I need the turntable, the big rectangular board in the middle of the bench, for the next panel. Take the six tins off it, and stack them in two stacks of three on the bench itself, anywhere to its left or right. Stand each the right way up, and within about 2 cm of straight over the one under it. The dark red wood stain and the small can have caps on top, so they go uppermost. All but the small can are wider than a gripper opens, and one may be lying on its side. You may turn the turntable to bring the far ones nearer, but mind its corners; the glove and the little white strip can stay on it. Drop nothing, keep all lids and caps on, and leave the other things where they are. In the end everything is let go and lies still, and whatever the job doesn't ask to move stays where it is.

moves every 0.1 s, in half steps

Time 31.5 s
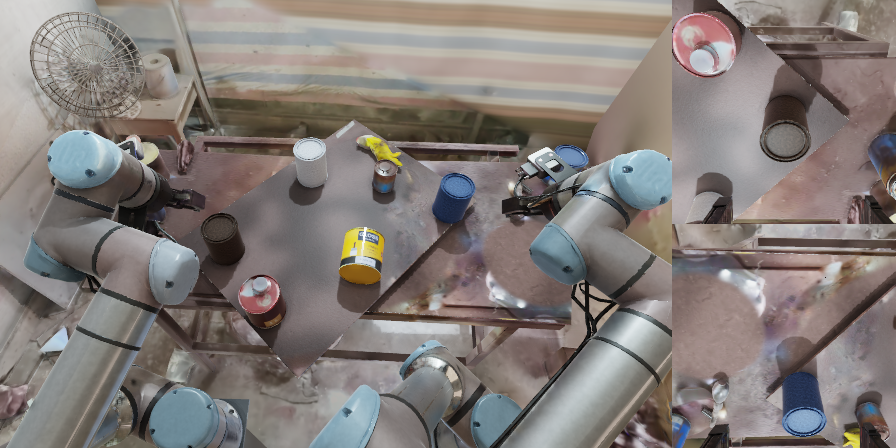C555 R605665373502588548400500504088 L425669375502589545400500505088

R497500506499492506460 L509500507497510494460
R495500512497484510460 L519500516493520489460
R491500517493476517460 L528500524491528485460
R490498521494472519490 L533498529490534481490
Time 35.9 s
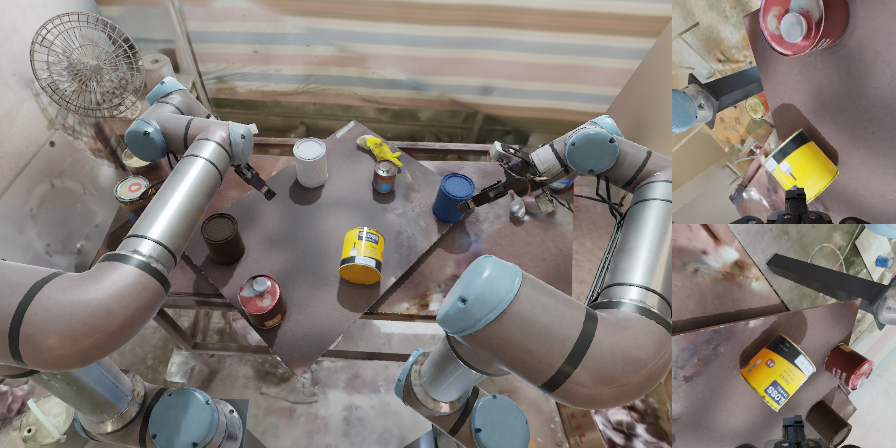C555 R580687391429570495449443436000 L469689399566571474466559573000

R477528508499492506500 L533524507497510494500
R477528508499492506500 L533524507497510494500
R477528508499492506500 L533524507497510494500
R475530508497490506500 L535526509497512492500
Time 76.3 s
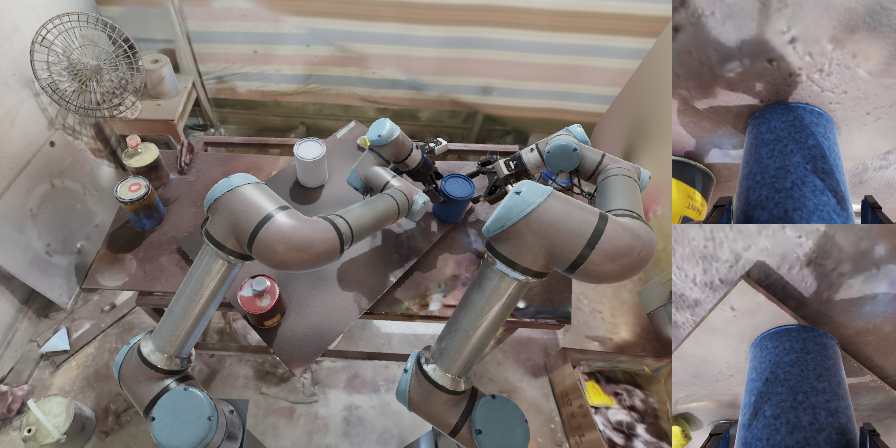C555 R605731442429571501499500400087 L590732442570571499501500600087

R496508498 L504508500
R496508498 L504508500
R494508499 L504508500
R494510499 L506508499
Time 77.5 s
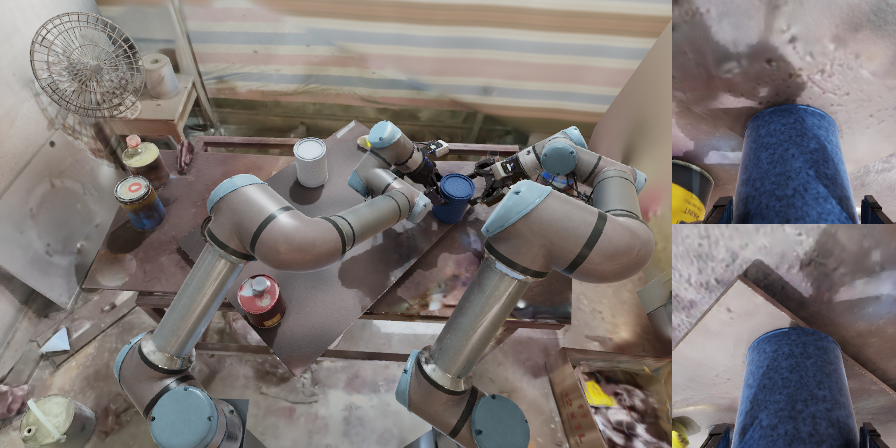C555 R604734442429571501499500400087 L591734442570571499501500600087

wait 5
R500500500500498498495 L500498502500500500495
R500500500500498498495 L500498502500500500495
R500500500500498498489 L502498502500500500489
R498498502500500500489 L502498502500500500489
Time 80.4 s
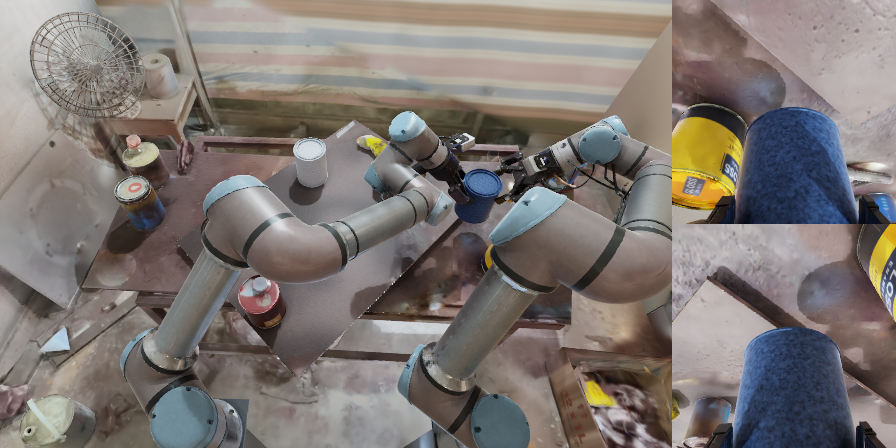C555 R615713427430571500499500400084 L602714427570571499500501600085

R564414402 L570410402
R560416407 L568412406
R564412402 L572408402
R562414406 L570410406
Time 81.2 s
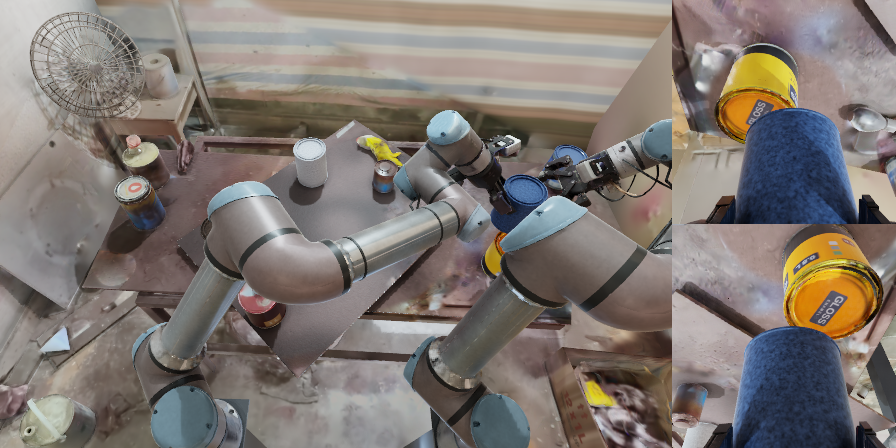C555 R630695406430571500499500400084 L617696407570571499501501600085

R521462458 L529458459
R512474473 L520468472
R505482484 L513478483
R499488490 L509484489
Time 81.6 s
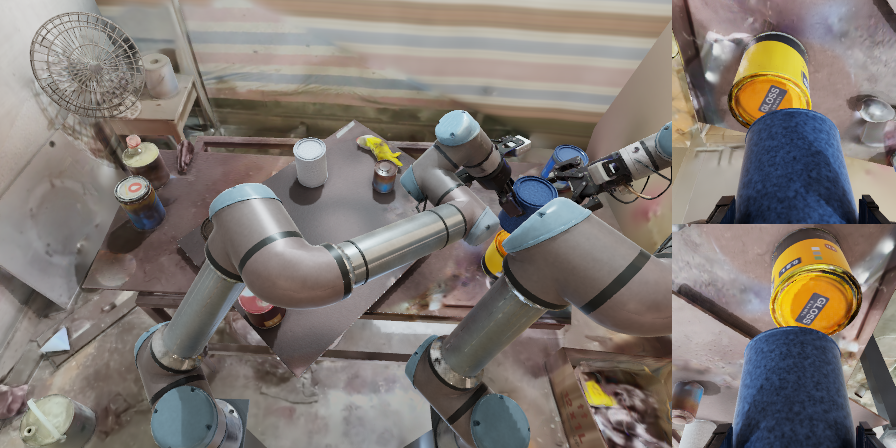C555 R633692403430571501499500400084 L620693403570571499501501600085

R497492494 L505486494
R496494494 L504488496
R494494497 L504490496
R494494497 L504490496
R494496497 L502490496
R497504490500506502490 L505498492502506500490
R501514484502510504490 L509508487502510502490
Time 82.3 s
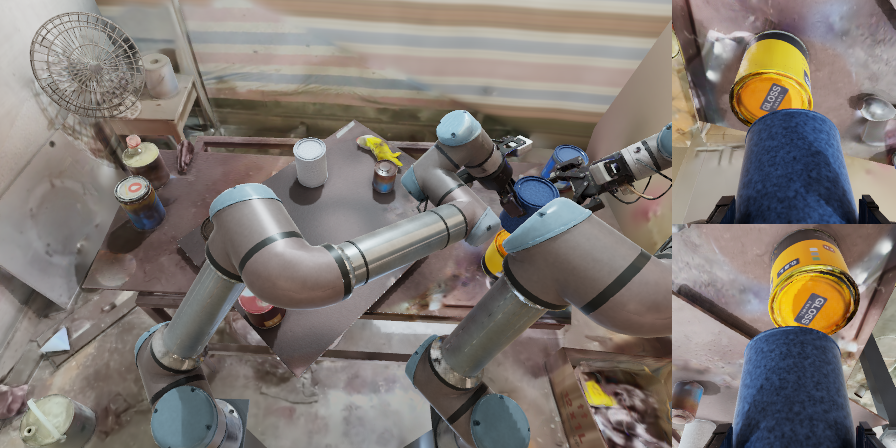C555 R633692402430571501499500400084 L620692402570571499501501600085

R504522478502514504490 L513516483502516502490
R508530475503518506490 L516522481502518502490
R510532473501520506490 L518526480502520502490
R512534473501520506490 L518526478502520502490
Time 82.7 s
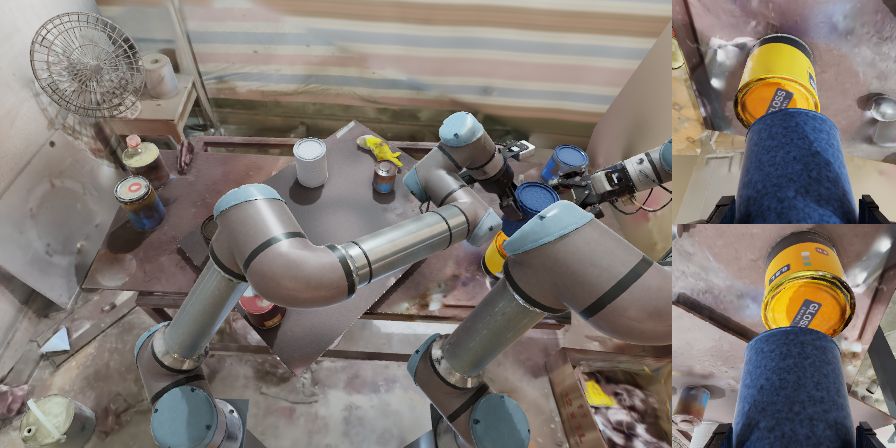C555 R634694400429570505493501400084 L621695401569572495507500600085

R510532473500518504490 L516526481502518502490
R510530475500516504490 L516524481500516502490
R508530477500512504490 L514524481500512502490
R506528481500510502490 L513522483500510500490
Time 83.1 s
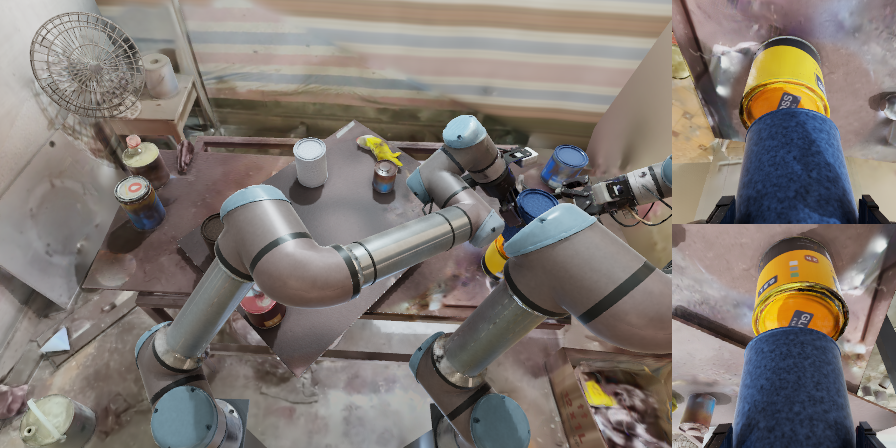C555 R636699397429569511485501401084 L623699399567573490514500599085

R507526483500508502490 L513522485500508500490
R505524486500506502490 L511520485500506500490
R505522486 L511518487502506500490
R503518488 L509514487
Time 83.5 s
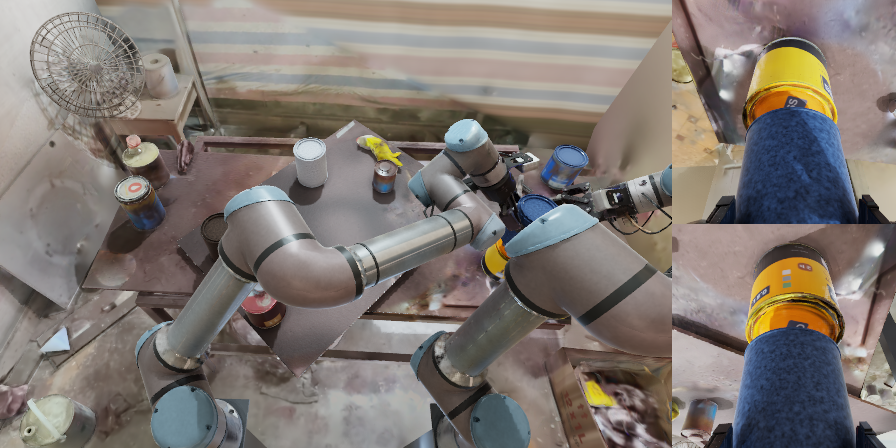C555 R637702395428569513483501401084 L624702397567574489517500599084

R501516492 L507514491
R499516494 L505512494
R500516496 L506512496
R498516498 L504512496
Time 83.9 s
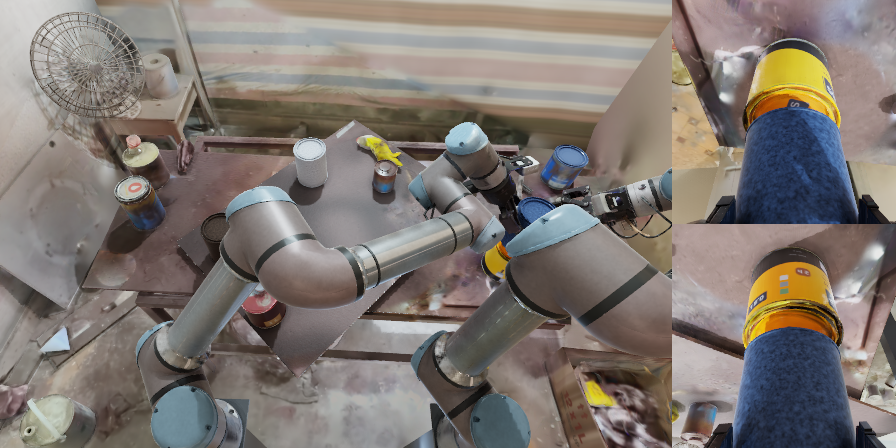C555 R638704394428569513482501402084 L625704397566574488517500598084

R498514498 L504512496
R498514498 L504512496
R498514498 L504510496
R498512498 L504510496
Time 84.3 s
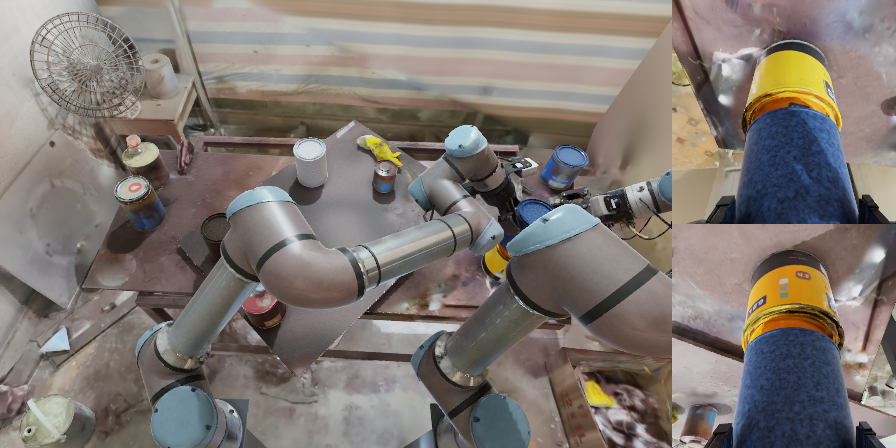C555 R638705394429569513482501402084 L625705397566574488518500598084

R496512498 L504508496
R496510498 L504508496
R496510498 L504506496
R496510498 L504506496
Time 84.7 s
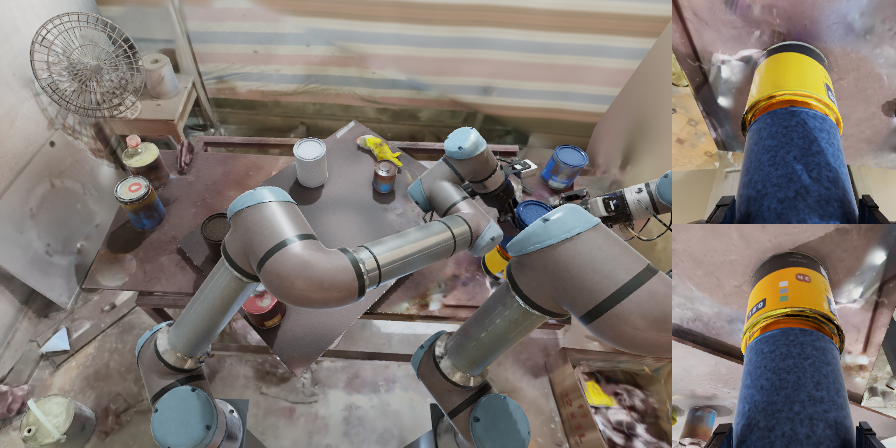C555 R638706394429569513482501402084 L625707397566574488518500598084

R496510498 L504506496
R496510498 L504506498
R496510498 L504506498
R496508498 L504506498
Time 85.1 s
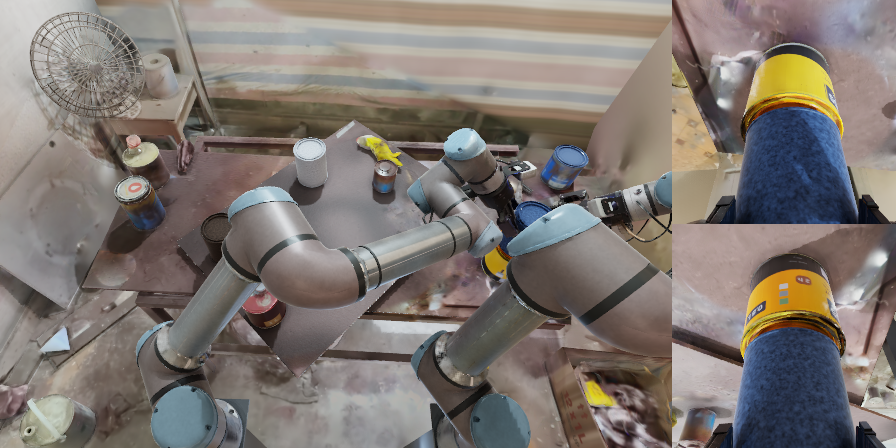C555 R638708394429569513482501402084 L625708397566574488518500598084

R496508498 L502506496
R496508498 L502506496
R496508498 L502504496
R496506498 L502502496
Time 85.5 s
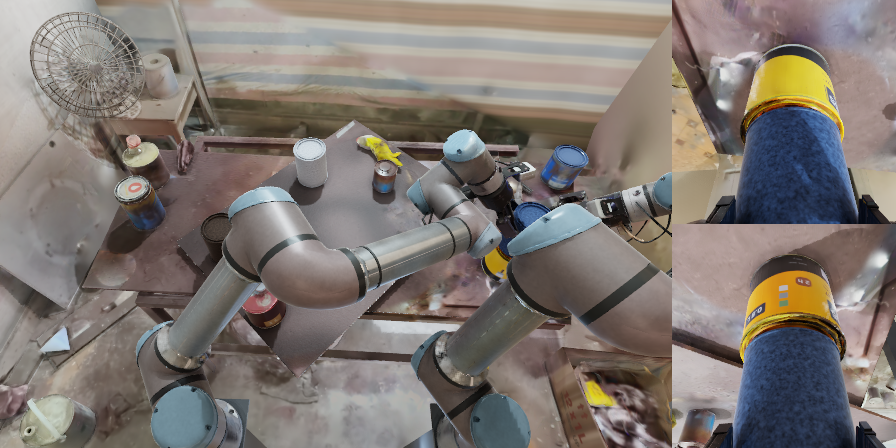C555 R638708394429569513482501402083 L625709397566574488518500598084

R496504498 L504500498
L504498498
L504498498
L504498498
L504498498
L504496498
L504496498
R498502500 L504498496
R498504500 L502500496
R498504500 L502500496
R498504500 L502500496
L502500496
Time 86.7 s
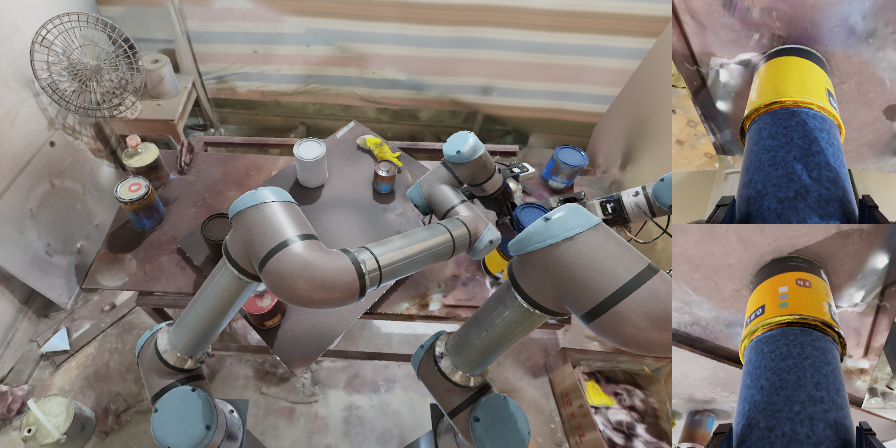C555 R638709394428569513483501402083 L625709397566574488518500598084

L502498496
L504498496
L504498496
L504498496
L504498496
L504498496
R496502500 L504498498
R496504500 L504500498
R496504500 L504500498
R496504500 L504500498
R496502500 L504498498
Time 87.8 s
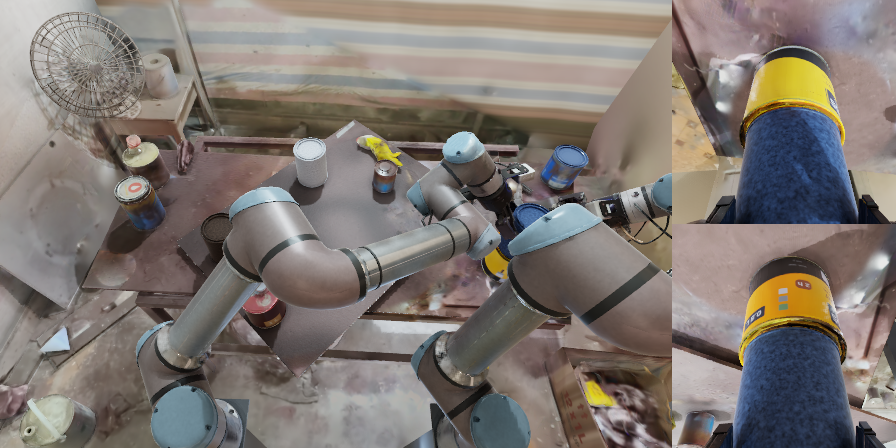C555 R638710394429569513482501402083 L625710397566574488518500598084

R496502500 L504498496
R496500500 L504496496
R496500500 L504496496
R496500500 L504496496
R496500500 L504496496
R496500500 L504496496
R496502498 L502498498
R496504498 L502500498
R496506500 L502502498
R496506500 L502502498
R496504500
R496504500
R496504498
R496504498
R496504498
R496504498
R496504498
R496504498
R508500497500502502514 L490498499500502498514
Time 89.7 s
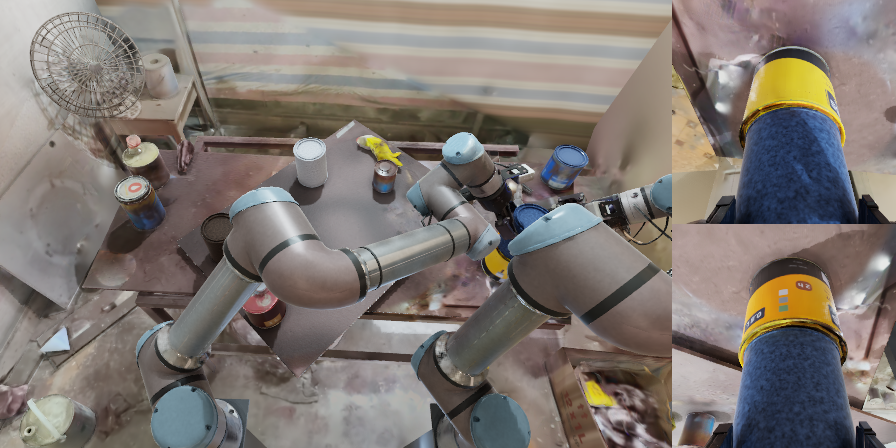C555 R638710394429569513482501402083 L625710397566574488518500598084

R520498494 L478496502
R520498494 L478496502
R536452493500502500505 L462452505
R545408492500502500508 L450406506500500500506
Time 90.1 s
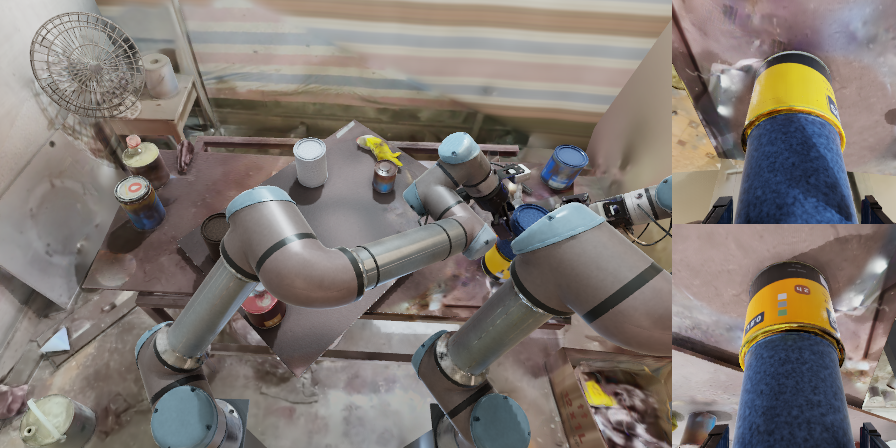C555 R639710394428568514482501402088 L623711397567573488518500598087

R528372504500508498500 L426368508
R508350517500514498500 L409348510500498500500
R496380518500514498500 L422374507
R457386538498522496500 L408382506500496498500
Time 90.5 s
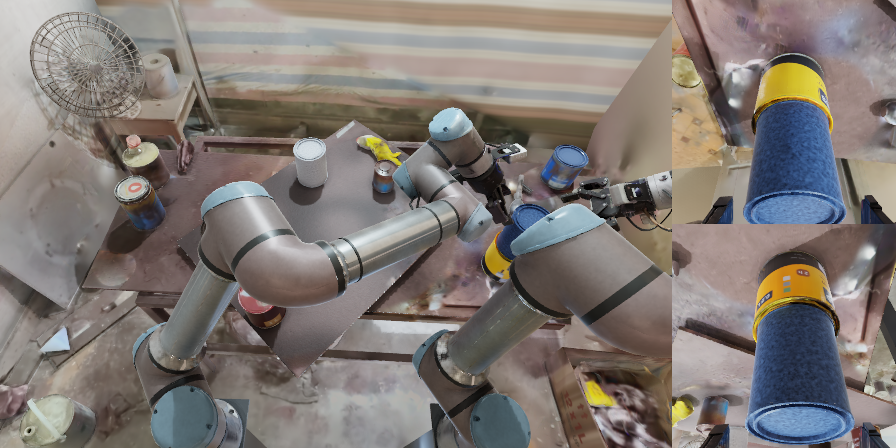C555 R642694395429569517478501403087 L613694398567574488518500598087

R424396555497530494500 L396394503
R418420555497530494500 L404416502500496498500
R424442551498526496500 L416436501
R435466542498522496500 L432456500
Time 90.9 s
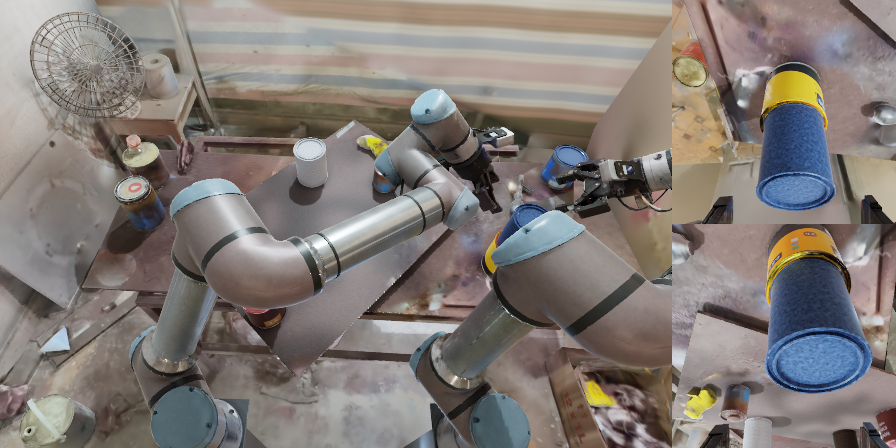C555 R635684400433570523468500405087 L604685398567573489516500599087

R447480535498518498500 L444470499500496498500
R452488530500516498500 L450476500
R456490528500514498500 L454480500
R456492528500514498500 L456480500
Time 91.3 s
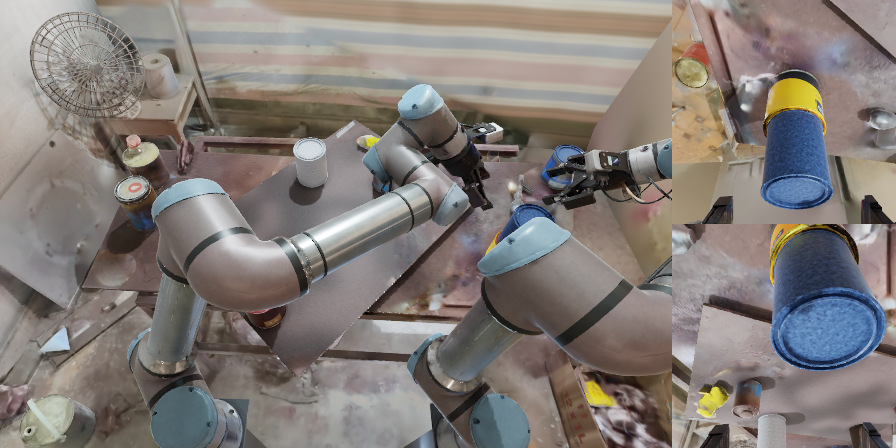C555 R628682405436571527461500408087 L596681398568573490515500599087

R458494528500514498500 L456482500
R458500526498514498500 L458486500502498500500
R460506526498514498500 L458492500
R460512526498514498500 L458496500
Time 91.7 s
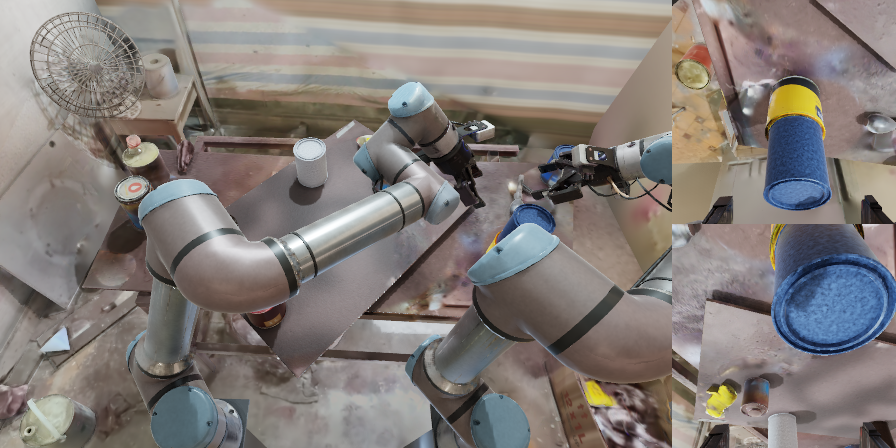C555 R623682408438572530455499411087 L592680398568573490514500599087

R460516526500514498500 L458500502500498500500
R460518526500514498500 L460500501
R460518526500512498500 L460502501500498498500
R462518525500512498500 L460502499
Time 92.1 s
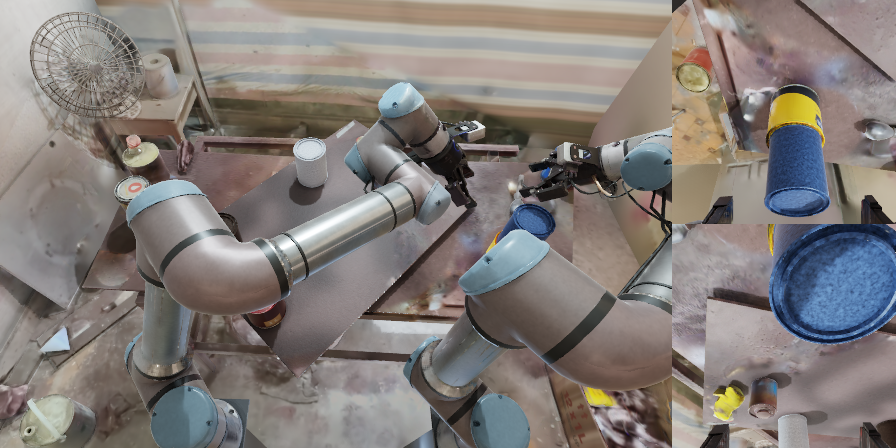C555 R619684411440573533451499413087 L587681399568573491513500599087

R462518525500512498500 L460502499
R469516519500510498500 L468500499
R467516519500510498500 L468500501502498498500
R467516519500512498500 L466500501
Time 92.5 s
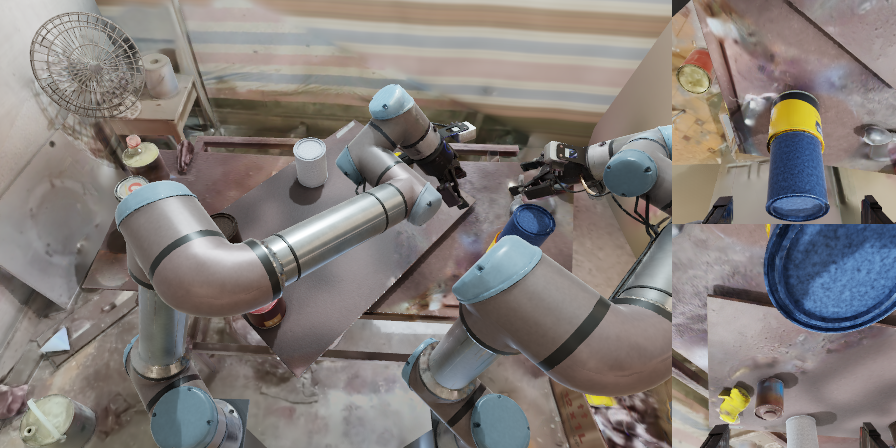C555 R615686414442574536447500415087 L583681399568573491513500599087

R466518521500512498500 L464502501
R464518523500512498500 L462502499500498498500
R462520523498512500500 L462502499
R462520525498512500500 L460502499500498500500
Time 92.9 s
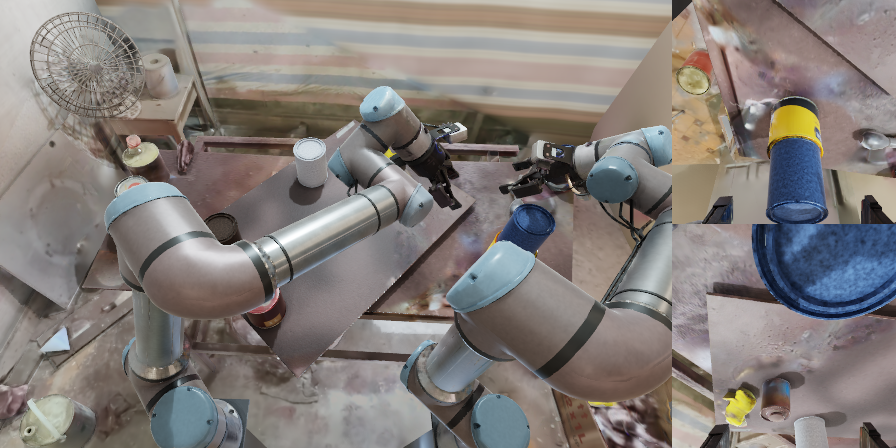C555 R611688416445574538443500418087 L579682399568573491512500599087

R462520525498514500500 L460502499
R462520525500514498500 L460502499502498500500
R469516519500510498500 L468502501
R467516519500510498500 L468502501
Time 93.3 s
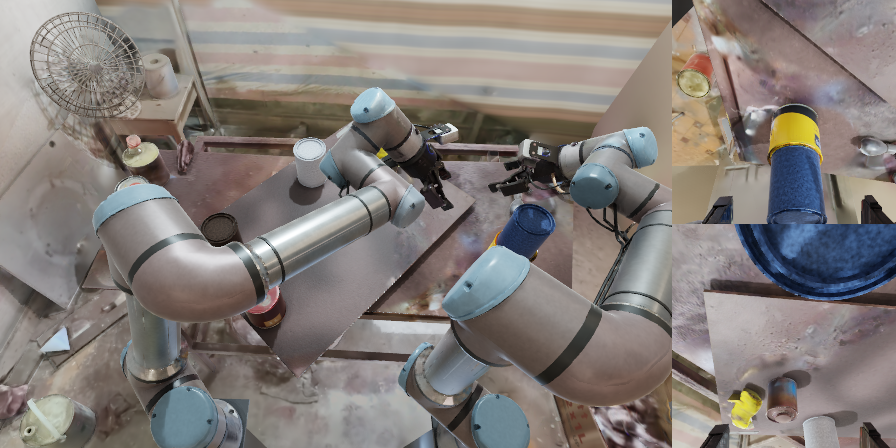C555 R607690420447575540439499421087 L575683399568573492511500599087

R467516519500510498500 L468502501502498498500
R466518521500512498500 L466502501
R464520521500512498500 L462502499
R464520523500512498500 L462502499500498498500
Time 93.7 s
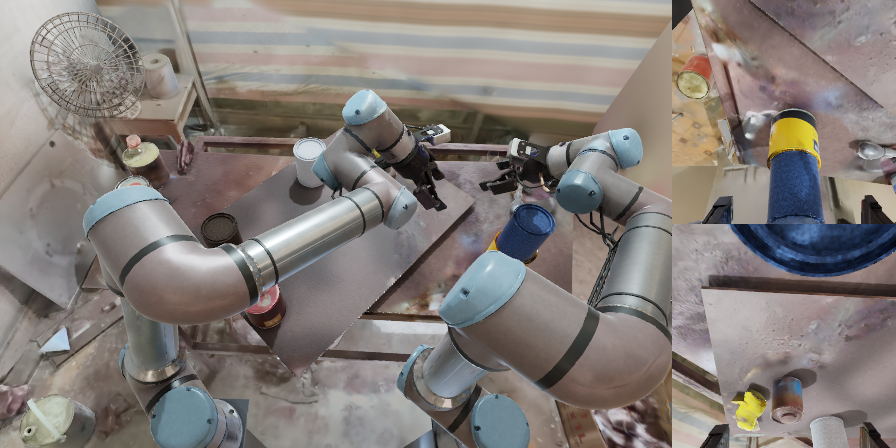C555 R603693422450575543435500424087 L571684399569572493511500599087

R462520523498512498500 L460504499
R462520523498512498500 L460504499
R462522523498514498500 L460504499500498500500
R469518519498510500500 L468502501
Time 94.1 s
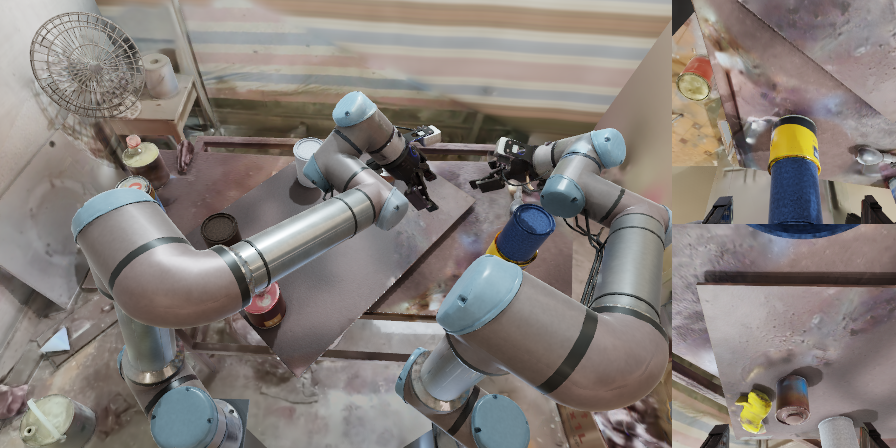C555 R598695425453576545431500427087 L566685399569572493510500600087

R469520519500510500500 L468502501
R469520519500510500500 L468502501502498498500
R468520521500512498500 L466502499
R466522523498512498500 L462502499
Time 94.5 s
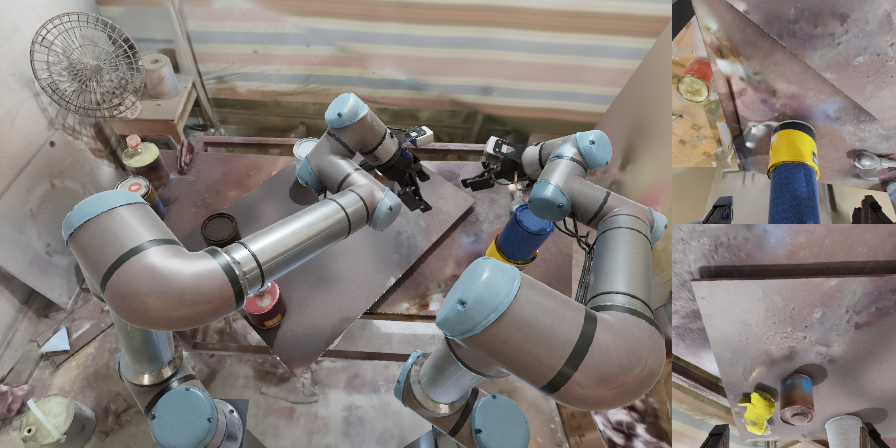C555 R595697427454576546429500430087 L563685399569572494509500600087

R464522523498514498500 L462502499500498498500
R462522523498514498500 L460504499
R462522523498514498500 L460504499
R462522523500512498500 L460504499500498500500
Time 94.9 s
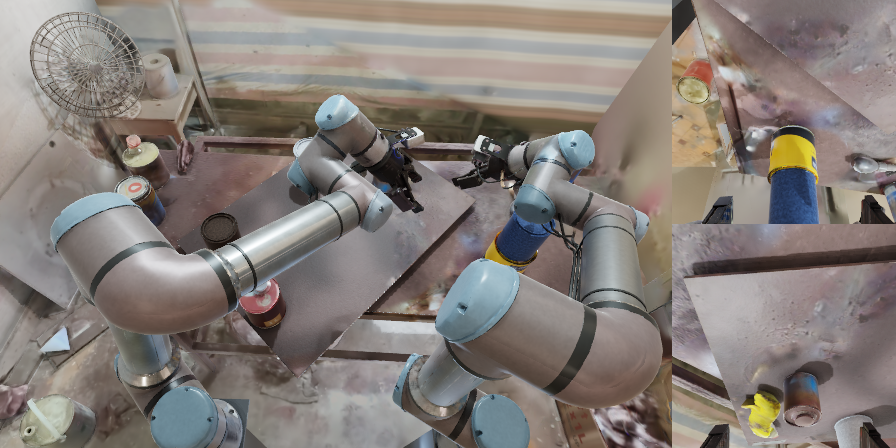C555 R590700431458577548425500434087 L558686399569572494508500600087

R469518519500510498500 L468502501
R469520519500510498500 L468502501
R469520519500510498500 L468502501502498500500
R468520521498512498500 L466502499
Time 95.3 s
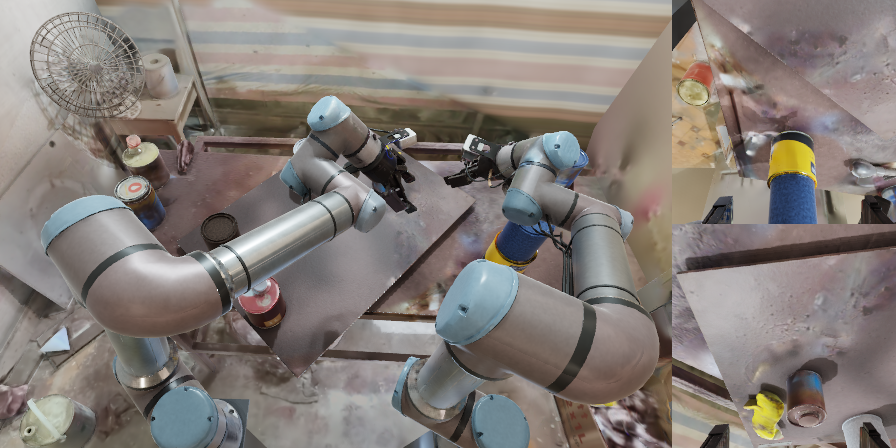C555 R586702433461577550422501438087 L554687399569572494508500600087

R466522523498512498500 L462504499
R464522523498512500500 L462504499502498498500
R462522523498512500500 L460504499
R462522523498512500500 L460504499
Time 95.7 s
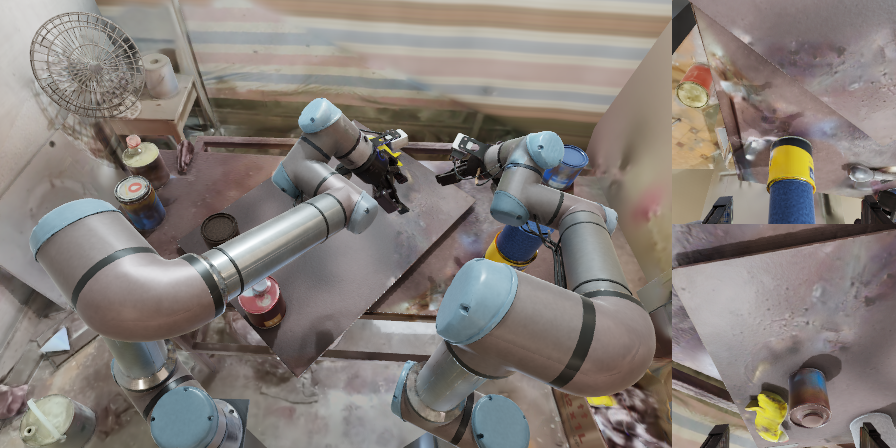C555 R582704436464578551419501442087 L550688399569572495507500600087

R462524523500512498500 L460504499500498498500
R469520519500510498500 L468502499
R469520519500510498500 L468502499
R469520519500512498500 L468502499
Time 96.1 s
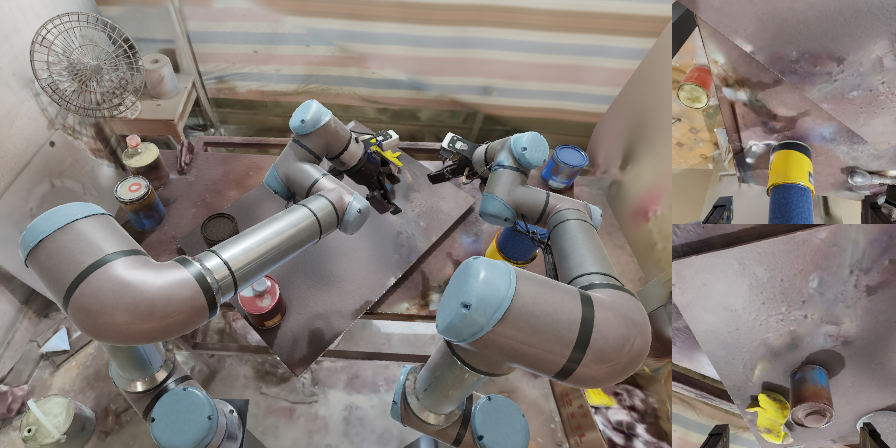C555 R578707439467578552416501445087 L546689399569572495506500600087

R468520521498512498500 L466502499500498500500
R466522521498512498500 L464504499
R464522523498512498500 L462504499
R464520525498512498500 L460504499500498500500
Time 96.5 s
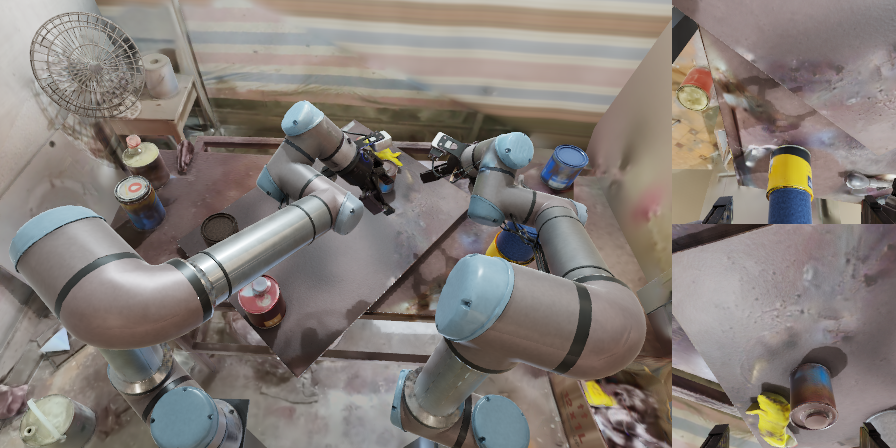C555 R574709441470579553414502449087 L542689399569572496505500600087

R464520525500512498500 L460504499
R464520525500514498500 L460504499502498498500
R470516521500510500500 L468504499
R470516521500510500500 L468504499
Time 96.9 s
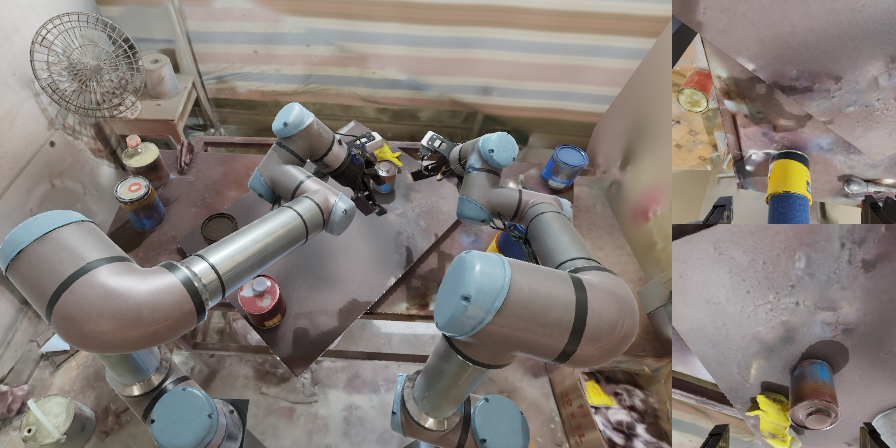C555 R570712444473580554411502454087 L537690399570572496505500600087

R470516521500510500500 L468504501502498498500
R468518521500512498500 L466504501
R466520523500512498500 L464504501
R464520523498512498500 L462504499
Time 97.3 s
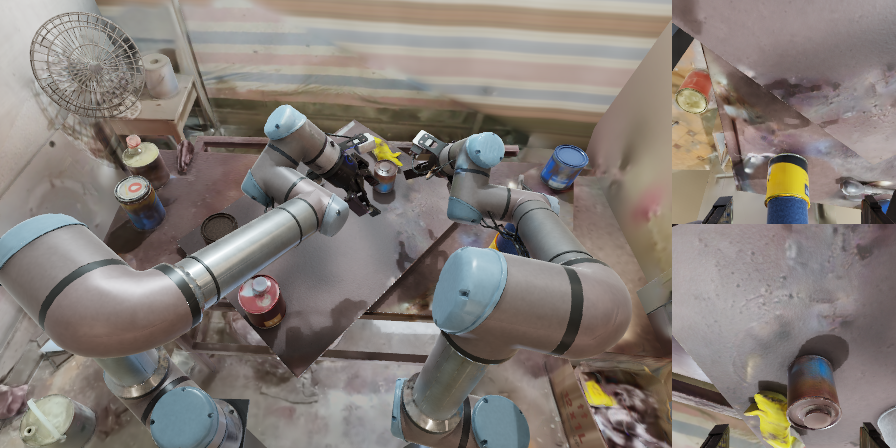C555 R567714446476580555410502457087 L534691400570571497504500600087

R464520525498512498500 L462504499500498500500
R464520525498514498500 L460504499
R464520525500514498500 L460504499
R470516521500510498500 L468504499
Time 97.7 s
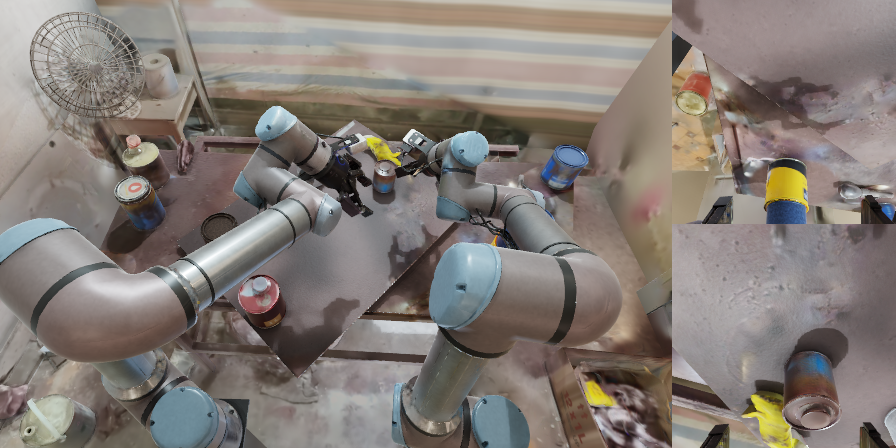C555 R562716449480581556408503462087 L529692400570571498503500600087

R471516519500510498500 L470504499500498500500
R473514516500508498500 L472504498
R475514516500508500500 L472502498
R475514516500508500500 L474502498
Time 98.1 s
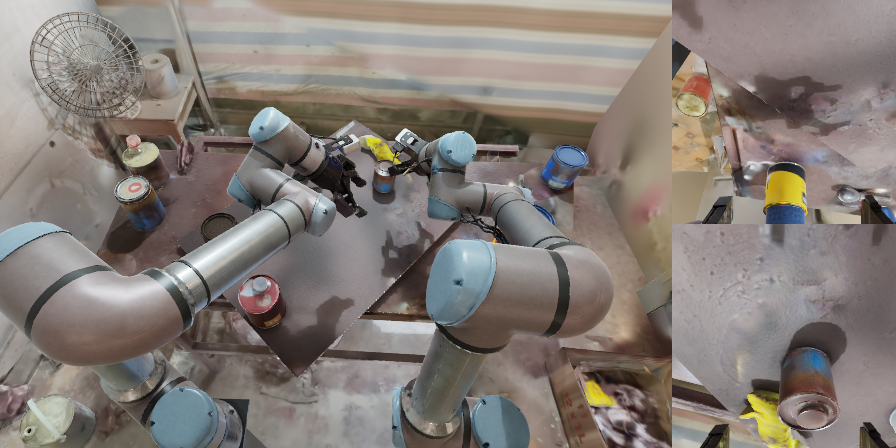C555 R559718452482581556406504466087 L526693400570571498503500600087

R477512516500508500500 L474502498
R479512514500508500500 L476502498500498498500
R481510514500508498500 L478502498
R483510511500506498500 L480502500
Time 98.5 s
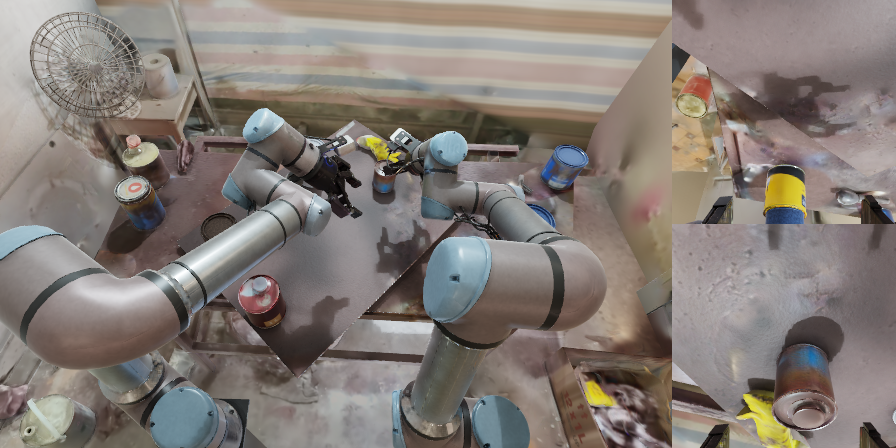C555 R556720454485581557405504469087 L523693400570571498502501600087

R485508511500506498500 L482500500
R487508509 L484500499
R489506509 L486500499
R489506507500504500500 L488500499
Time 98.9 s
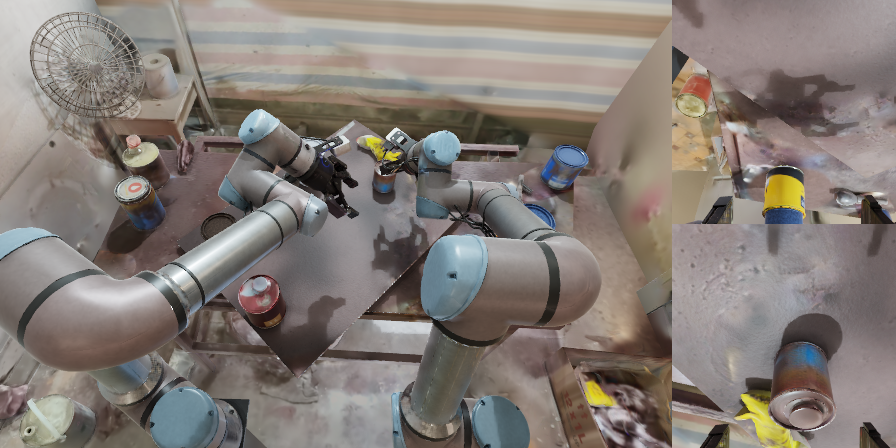C555 R554721455486581557404504471087 L521694400570571498502501600087

R491506507 L488500499
R491504507 L490498499
R493504507500504500500 L490498499
R492504505 L490498499
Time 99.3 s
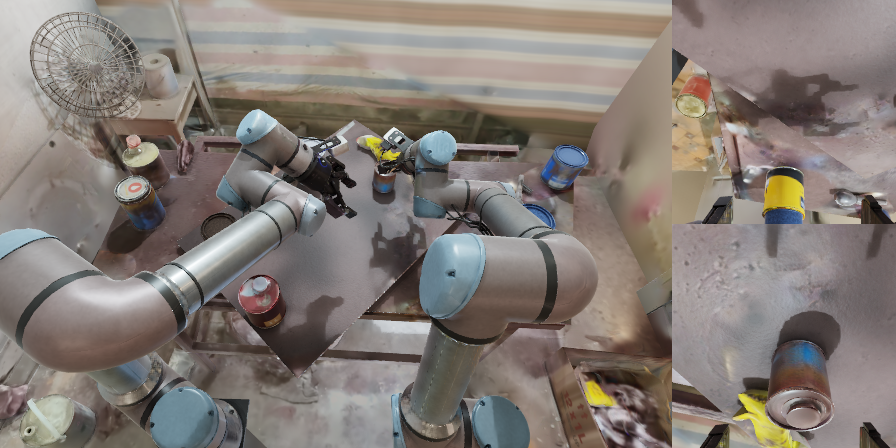C555 R553722456487581557404504472087 L520694400570571498501501600087

R492504505 L492500499
R494504504 L492500497
R494504504500502500500 L492500497
R494502504 L492500497
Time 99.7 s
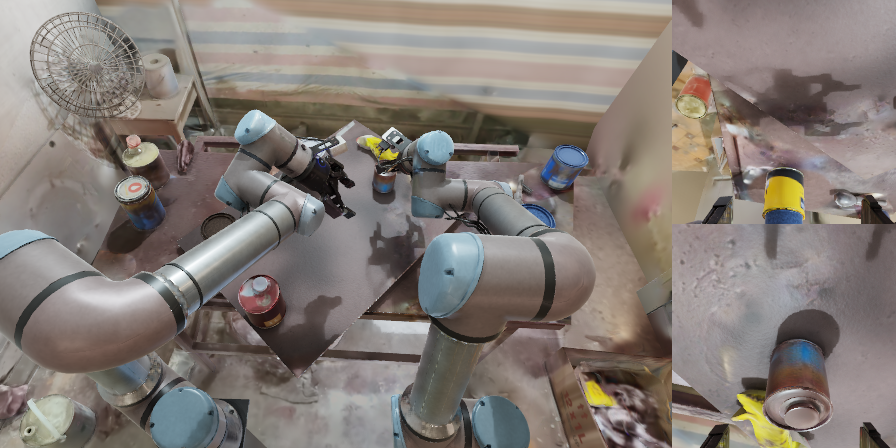C555 R552722456488581557404504473087 L519694400570571498501501600087

R494502504500504500500 L492498499
R494502504 L492498499
R494502504 L492498499
R494504504 L492498499
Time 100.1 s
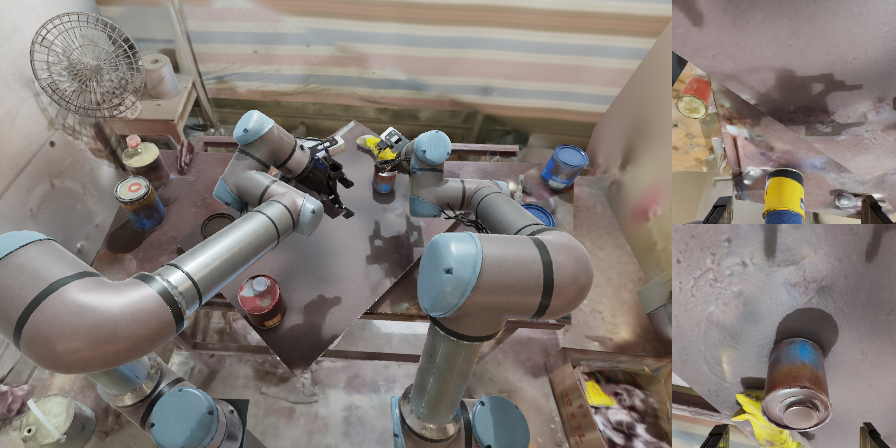C555 R551722457489581557404505474087 L518694400570571498501501600087

R494504504 L492500499502498500500
R496502502 L494500499
R496502502 L494498499
L496498498
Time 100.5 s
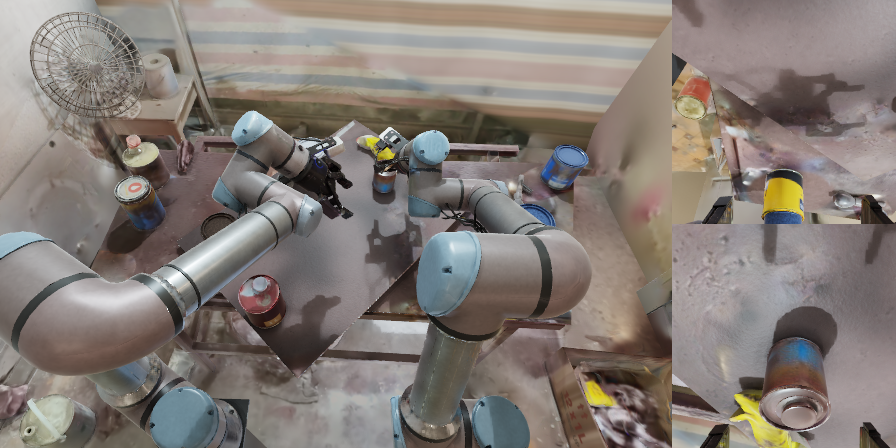C555 R551723457489581557403505474087 L518694400570571499501500600087

L498498498
hold
hold
hold
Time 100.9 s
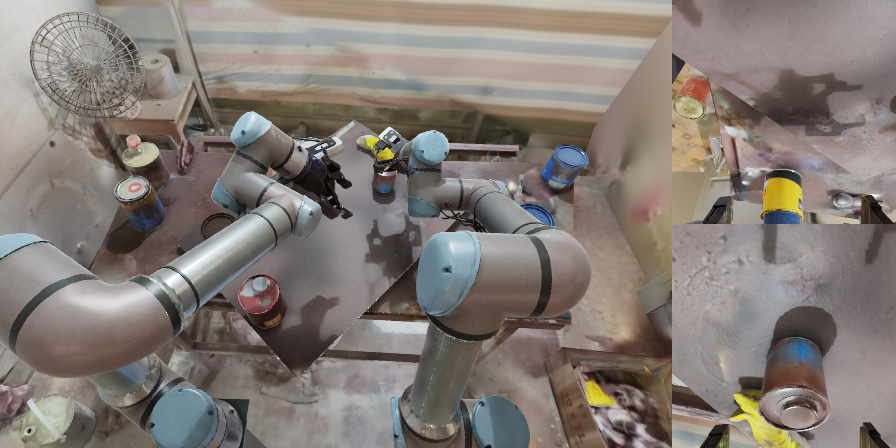C555 R551723457489581557403504475087 L517694400570571500501500600087

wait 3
R499510506
R497520512
R495530516
R494536521
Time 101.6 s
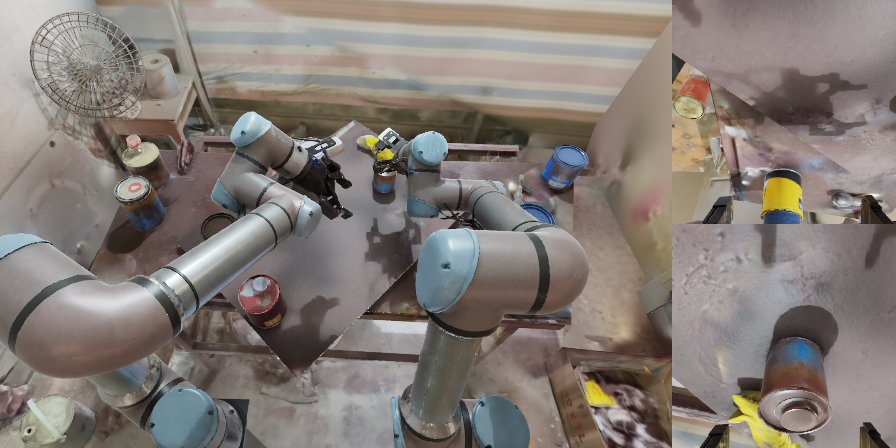C555 R550725458489581557403504475087 L517694400570571500501500600087

R494540523498502502500
R494542525
R494542525
R494542525
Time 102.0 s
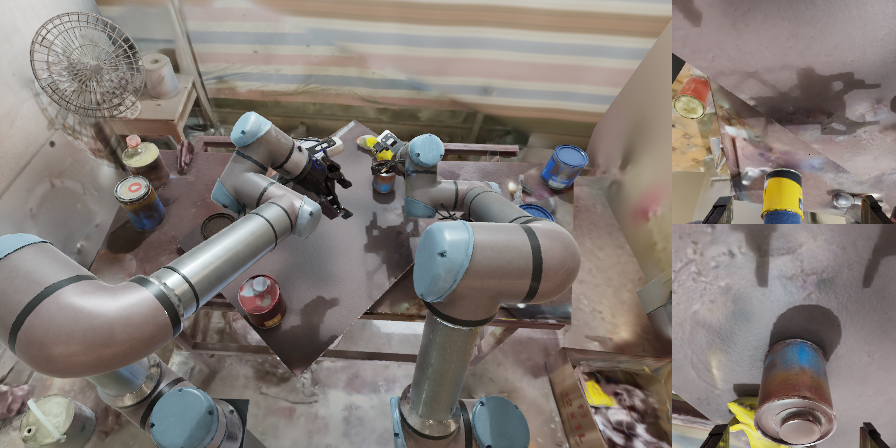C555 R550729461489581557403504475087 L517694400570571500501500600087

R494534519
R494534519
R494534519
R494534521
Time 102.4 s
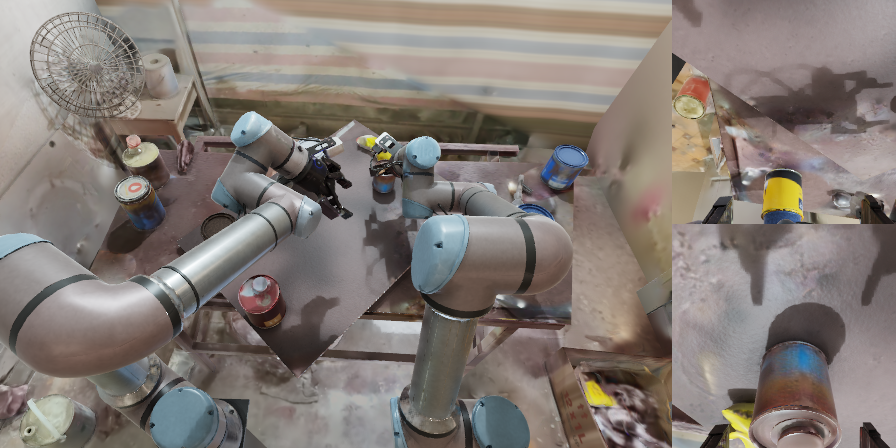C555 R549734463488582557403503475087 L518694400570571500501500600087

R494534521
R496532520
R496530518500500502500
R495528516
